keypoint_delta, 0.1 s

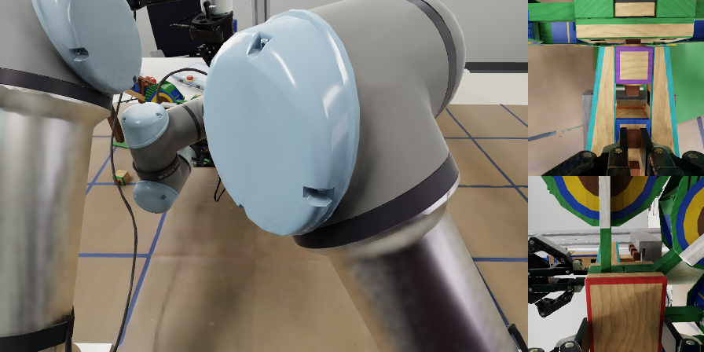R -156 400 687, 16 2 99, -1 100 -2, 63. L -115 355 812, 0 100 2, -95 -1 30, 13. Camera 587, 0 67 75, 100 1 0

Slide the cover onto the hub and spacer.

R502500505499540499499461501 L500500500513500496487500504
